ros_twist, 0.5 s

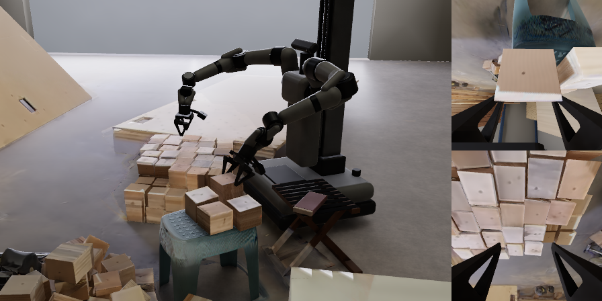R 473 -296 375, 6 -4 -100, 47 88 -1, 89. L 469 370 396, 61 14 -78, -22 97 0, 82. Camera 972 1779 1050, -31 -89 -34, -95 33 0

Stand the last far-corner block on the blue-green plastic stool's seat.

right_twist: {linear: {x: 0.000, y: 0.000, z: 0.000}, angular: {x: 0.00, y: 0.00, z: 0.00}}
right_gripper: {position: 0.090}
left_twist: {linear: {x: 0.006, y: 0.002, z: -0.006}, angular: {x: 0.00, y: 0.00, z: 0.00}}
left_gripper: {position: 0.041}
